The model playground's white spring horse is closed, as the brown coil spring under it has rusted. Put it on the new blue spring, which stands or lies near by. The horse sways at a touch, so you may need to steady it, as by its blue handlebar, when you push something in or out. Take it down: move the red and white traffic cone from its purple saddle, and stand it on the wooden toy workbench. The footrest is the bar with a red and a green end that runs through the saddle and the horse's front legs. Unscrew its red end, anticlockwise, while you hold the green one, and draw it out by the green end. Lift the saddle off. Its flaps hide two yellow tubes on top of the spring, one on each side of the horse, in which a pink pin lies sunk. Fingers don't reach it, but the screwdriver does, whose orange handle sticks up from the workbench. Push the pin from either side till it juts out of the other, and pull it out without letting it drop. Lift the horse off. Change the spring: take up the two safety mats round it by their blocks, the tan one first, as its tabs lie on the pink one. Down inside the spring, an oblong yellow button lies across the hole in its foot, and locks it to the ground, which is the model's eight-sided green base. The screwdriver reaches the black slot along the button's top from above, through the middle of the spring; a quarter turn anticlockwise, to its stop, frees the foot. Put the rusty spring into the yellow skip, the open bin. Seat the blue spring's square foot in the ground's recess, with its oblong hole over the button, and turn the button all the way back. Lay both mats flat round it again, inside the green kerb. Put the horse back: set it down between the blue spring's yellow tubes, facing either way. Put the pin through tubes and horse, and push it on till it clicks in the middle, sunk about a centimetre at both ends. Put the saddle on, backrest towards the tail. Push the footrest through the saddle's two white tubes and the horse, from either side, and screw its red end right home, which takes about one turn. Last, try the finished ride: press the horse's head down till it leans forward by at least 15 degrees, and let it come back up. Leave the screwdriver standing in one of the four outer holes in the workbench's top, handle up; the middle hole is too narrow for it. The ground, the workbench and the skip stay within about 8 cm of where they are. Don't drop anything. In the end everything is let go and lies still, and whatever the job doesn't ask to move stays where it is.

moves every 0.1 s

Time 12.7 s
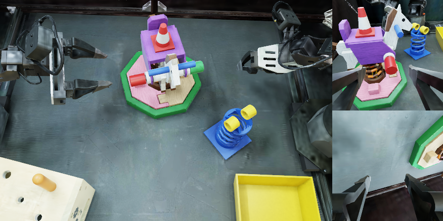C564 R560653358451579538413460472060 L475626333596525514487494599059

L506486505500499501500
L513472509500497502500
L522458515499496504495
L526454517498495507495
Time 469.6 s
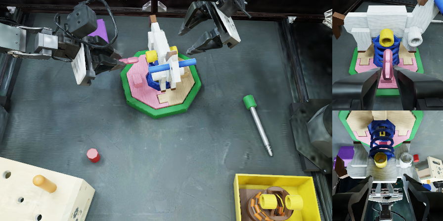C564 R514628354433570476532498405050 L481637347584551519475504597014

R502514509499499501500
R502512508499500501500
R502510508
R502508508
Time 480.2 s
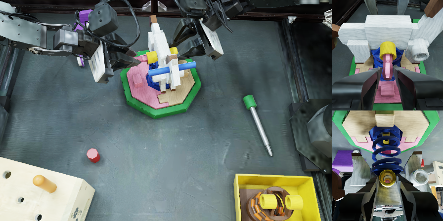C564 R507639355431568476532499405028 L490637349582553519476501597014

L509499501
L509499502
L510499501
L507499501
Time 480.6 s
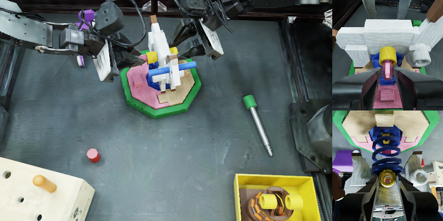C564 R507639355431568476532499405028 L493637349582553519476501597014

L504499500
L501499501
L501500502500500499490
L500500503
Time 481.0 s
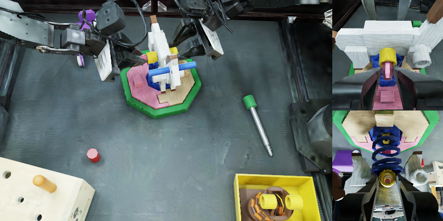C564 R507639355431568476532499405028 L493637350583553519477501597014

hold
hold
hold
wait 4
L500500501500500500524
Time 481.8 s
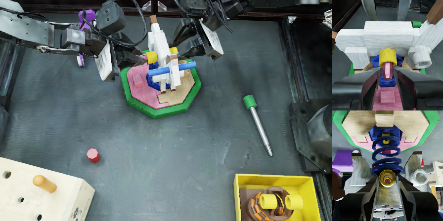C564 R507639355431568476532499405028 L493637350583553519477501597016

L500500501500500500524
L500500501500500500520
hold
hold
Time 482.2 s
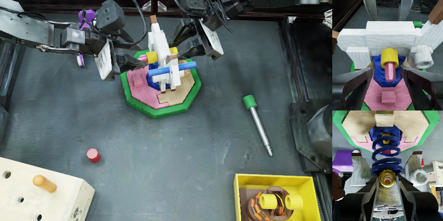C564 R507639355431568476532499405028 L493637350583553519477501597037

hold
hold
L490496496499500501500
L479490493
L477485490
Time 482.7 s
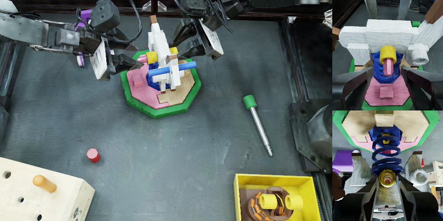C564 R507639355431568476532499405028 L490635349583553518476504597037

L479484489502502501500
L481475480505503500500
L480465472508504498500
L479459459509506496500
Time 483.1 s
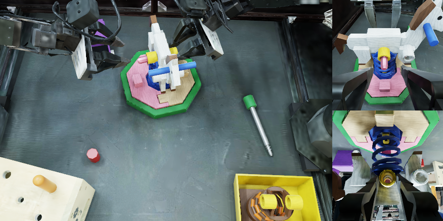C564 R507639355431568476532499405028 L483625343584550520477499597037

L478460453508506495500
L479470455506506497500
L480478459505507500500
L481484462503507501500
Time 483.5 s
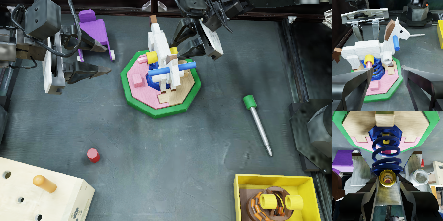C564 R507639355431568476532499405028 L476612328588544517484493599037

L487492475501504501500
L487498473500505503500
L485499468500507505500
L482497460500510506500
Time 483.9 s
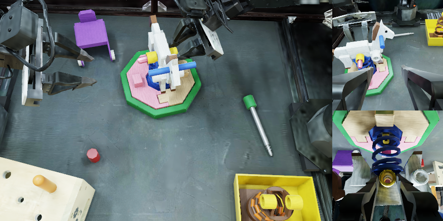C564 R507639355431568476532499405028 L471609321588545513489493599037

L487498470500508505500
L487499471500508506505
L486497468499510507505
L483495459499513508500
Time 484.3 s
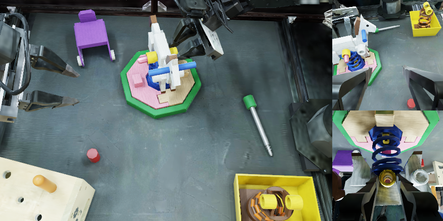C564 R507639355431568476532499405028 L465608309586552502502493600042

L482496457499514509500
L482498457499515511500
L486500466499512510500
L486502466499513511500
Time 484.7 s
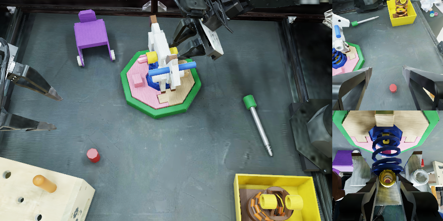C564 R507639355431568476532499405028 L458608296578561489518495598042

L484505463500514513500
L488505471501511511500
L488509471501512512500
L489511472502512513500
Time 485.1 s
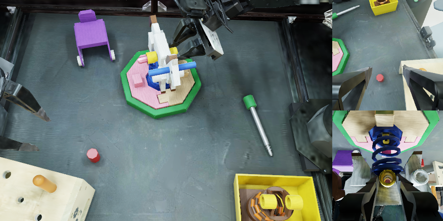C564 R507639355431568476532499405028 L453610287567571479531498595042

L491510476502510511500
L491510478502509510500
L492510481501509510500
L492510481501509510500
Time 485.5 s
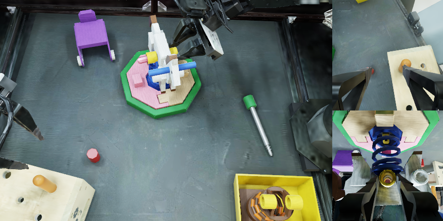C564 R507639355431568476532499405028 L449614281556579475541501591042

L494508483501507508500
L497504488501505505500
L497504490501505504500
L497504491501504504500
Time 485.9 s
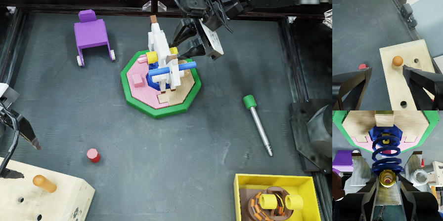C564 R507639355431568476532499405028 L448616278550582473545503589042

L497506490501505505500
L497505489501505505500
L497505490501505505500
L496505491502504504500
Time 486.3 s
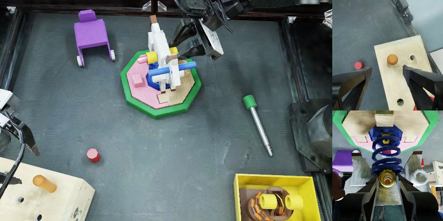C564 R507639355431568476532499405028 L447618276544585472547505588042

L498502492501504502500
L499501494501503501500
L500500496
L500500496
L500500496
L500500496
L500500496
L500499496
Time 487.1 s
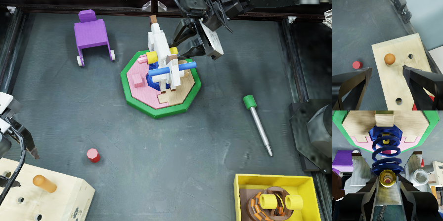C564 R507639355431568476532499405028 L446618275543586472549505587042

L500499497
L500500497
L500500498
L500500498
L500500498
L500500498
L500500498
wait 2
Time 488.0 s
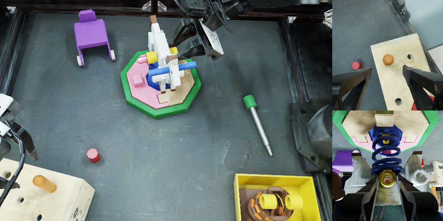C564 R507639355431568476532499405028 L446618274542586471550504587042

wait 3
L500514499500500501500
L500525499501500502500
L499525499
L500526499
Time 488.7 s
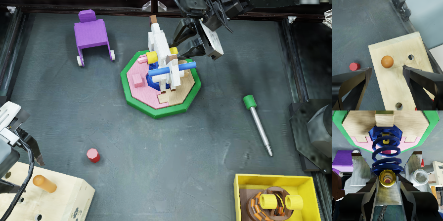C564 R507639355431568476532499405028 L447623273541587472550504586042

L502525498
L501521499
L501519499
L500517500
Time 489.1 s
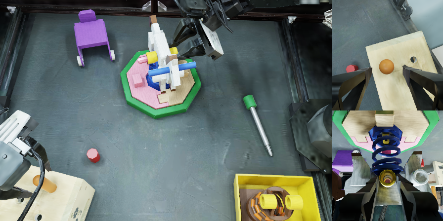C564 R507639355431568476532499405028 L449629272541587472551504586042

L500518500
L499516500
L499512500
L498508501
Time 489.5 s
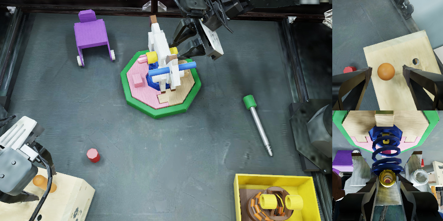C564 R507639355431568476532499405028 L450632271541587472551504586042

L497506502
L500501503499499500500
L503496502
L502497503
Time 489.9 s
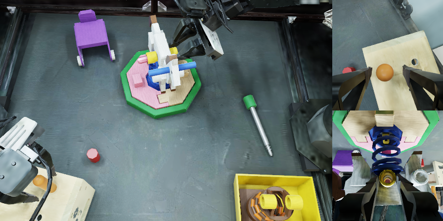C564 R507639355431568476532499405028 L450632271541587471551504586042

L502497503
L502499503
L502499503
L502499503
L501500503
L502499503
L502499503
L501500503
L502499503
L502499503
L502499503
L502499503
L502499504
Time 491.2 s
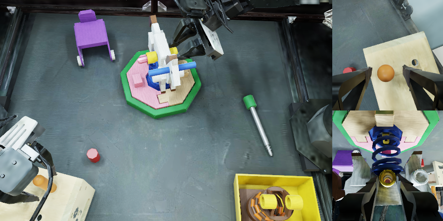C564 R507639355431568476532499405028 L450632271541587471551505586042

L501499502
hold
hold
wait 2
L500499500499499499460
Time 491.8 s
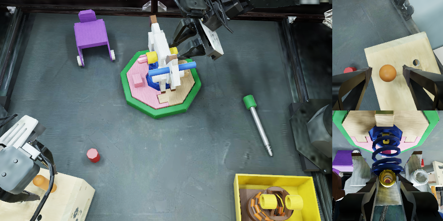C564 R507639355431568476532499405028 L450632271541587471550505586042

L500499501499499499460
L500487501500500499472
L500475501500500500482
L500464501500500500482
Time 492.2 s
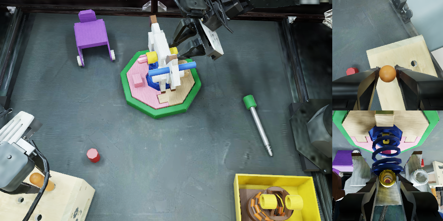C564 R507639355431568476532499405028 L450626271542586471550505586019

L500463500500500500482
L500463501
L500463501
L500465504497495502490
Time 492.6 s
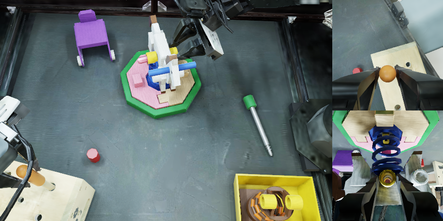C564 R507639355431568476532499405028 L450613271542586471550505586019

L499467507494491504490
L499478511491486506490
L499487513489484507490
L499495513488482508490
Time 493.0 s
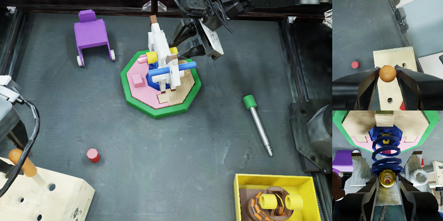C564 R507639355431568476532499405028 L450606275540586469535517592019

L500498513488482508490
L499499512488482508490
L499501513488482508490
L498503512488482508490
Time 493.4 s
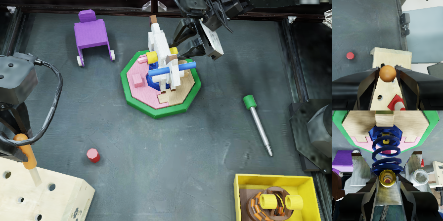C564 R507639355431568476532499405028 L451604279540584465511533594019

L498505513488482509490
L497507513488482510490
L497507513488482510490
L496508512488482510490
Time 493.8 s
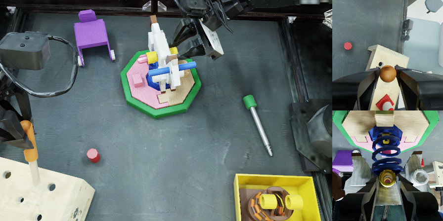C564 R507639355431568476532499405028 L452605284540583462490545589019

L496508512488483509490
L496508511488483509490
L497509512487482510490
L497509511487483510490
